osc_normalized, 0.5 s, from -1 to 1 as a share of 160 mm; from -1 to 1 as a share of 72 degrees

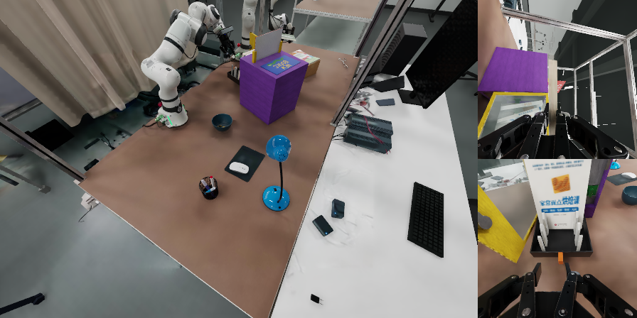R 35 176 203, 63 -18 -75, -34 -94 -6, 47. L 352 476 309, 32 -91 25, 2 27 96, 15. Camera 856 -1144 861, -29 51 -81, 87 49 -1

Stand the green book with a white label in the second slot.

[0.243, -0.182, 0.834, 0.249, 0.105, 0.082, -0.09, -0.148, -0.551, 0.448, -0.106, -0.048, -0.290, 1.00]
